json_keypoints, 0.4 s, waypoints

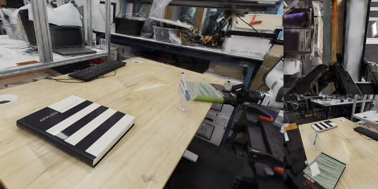R 259 -382 16, 91 41 1, 0 -1 100, 32. Camera 332 553 346, 36 -83 -43, -89 -44 11
{"arm": {"points": [149.8, -430.7, 14.7, 259.4, -381.5, -10.5, 259.2, -381.9, 41.8]}}

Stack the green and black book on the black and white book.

{"arm": {"points": [150.2, -429.3, 18.0, 259.8, -380.2, 8.8, 259.7, -380.4, 29.0]}}
